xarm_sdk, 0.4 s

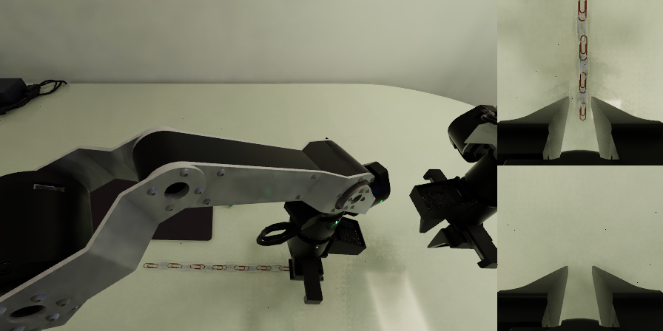R 241 -324 69, 1 0 -100, -100 1 -1, 28. L 204 -86 31, 0 1 -100, 100 -2 0, 25. Camera 29 3 469, 69 0 -72, 1 -100 1
right.set_servo_cartesian([240.7, -323.6, 69.1, -179.6, 0.0, -90.7])
right.set_gripper_position(268)
left.set_servo_cartesian([204.1, -85.9, 31.0, -179.7, -0.8, 89.0])
left.set_gripper_position(245)

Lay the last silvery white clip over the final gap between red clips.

right.set_servo_cartesian([240.7, -323.6, 69.1, -179.6, -0.1, -90.7])
right.set_gripper_position(274)
left.set_servo_cartesian([212.8, -33.1, 64.3, -180.3, 0.2, 89.2])
left.set_gripper_position(269)
